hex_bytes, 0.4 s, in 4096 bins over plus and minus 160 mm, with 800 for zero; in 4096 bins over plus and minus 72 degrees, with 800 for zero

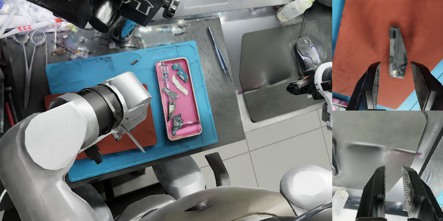R 504 612 100, 1 100 0, -90 1 -43, 17. L 107 674 32, 0 100 0, -57 0 82, 35. Camera 702, 33 94 6, 94 -33 0

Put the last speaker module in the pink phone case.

800800800800800800CEA7FE805870803800809906
